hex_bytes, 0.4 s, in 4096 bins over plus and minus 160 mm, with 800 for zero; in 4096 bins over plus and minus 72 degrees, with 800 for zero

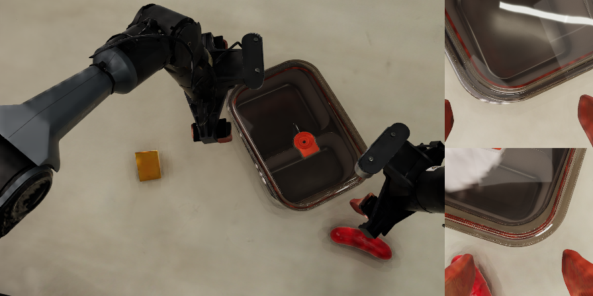R 221 803 201, -31 91 26, 69 3 72, 72. L 0 807 332, 29 96 -2, 2 -3 -100, 99. Camera 887, 0 95 31, 100 0 0

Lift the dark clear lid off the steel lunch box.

8927E884580080080052389285F8337FE7FF805024
